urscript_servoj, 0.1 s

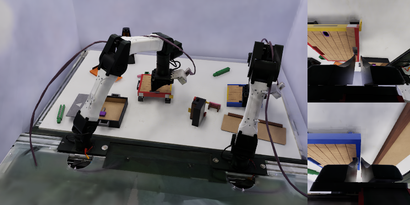R joints -11 110 77 -55 8 83, 344 -362 30, -1 -15 -99, -100 7 0, 10. L joints -40 126 112 -75 0 47, 331 63 86, 2 -1 -100, -100 -5 -2, 15. Camera -714 -79 863, 77 11 -63, 14 -99 0
servoj([-0.1865, 1.9247, 1.3371, -0.9669, 0.1483, 1.4535]) # right
rq_move(228) # right
servoj([-0.6983, 2.1966, 1.9616, -1.3092, 0.0002, 0.8271]) # left
rq_move(212) # left

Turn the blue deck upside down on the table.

servoj([-0.1873, 1.9224, 1.3449, -0.9798, 0.1420, 1.4612]) # right
rq_move(255) # right
rq_move(214) # left
